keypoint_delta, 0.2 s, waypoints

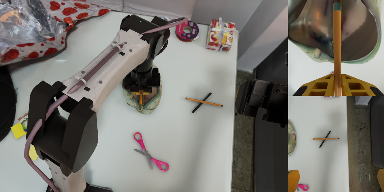R 252 378 136, 11 86 50, 98 0 -20, 94. L -8 589 242, -1 99 -12, 100 1 -5, 6. Camera 701, 0 93 36, 100 0 0

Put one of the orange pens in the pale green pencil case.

R500500500 L493544514501499506512500506
